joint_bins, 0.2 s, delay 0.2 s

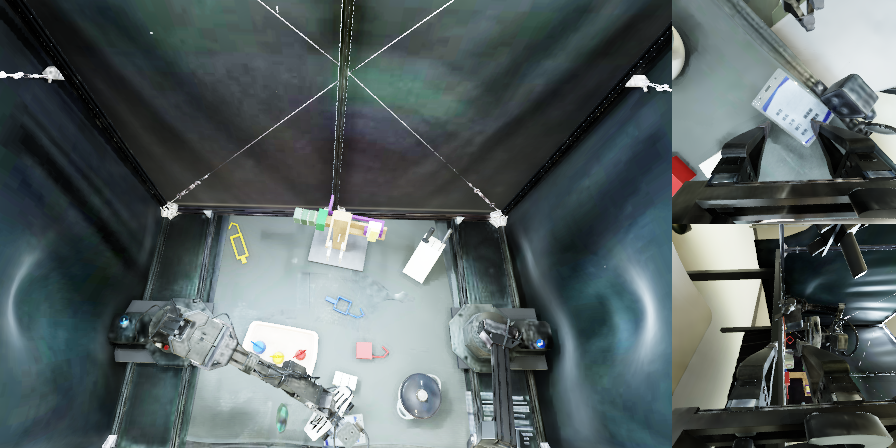R joints 71 64 -17 94 -95 -132, -383 -116 7, 40 92 -1, 1 0 100, 26. L joints -22 32 1 -16 33 32, -240 -24 12, -31 -33 -89, -73 69 0, 62. Camera -205 21 1227, 44 -2 -90, 1 -100 3

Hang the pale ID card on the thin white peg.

128 128 128 128 128 128 105 130 132 122 126 130 130 254
